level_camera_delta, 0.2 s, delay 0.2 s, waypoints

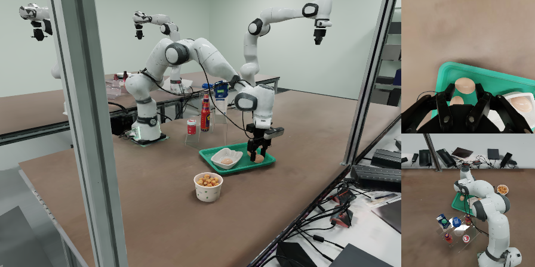R 291 586 1188, -2 100 1, -81 -1 -59, 55. Camera 614, 0 36 93, 100 -1 0

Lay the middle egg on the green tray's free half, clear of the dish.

R502501498499499498460
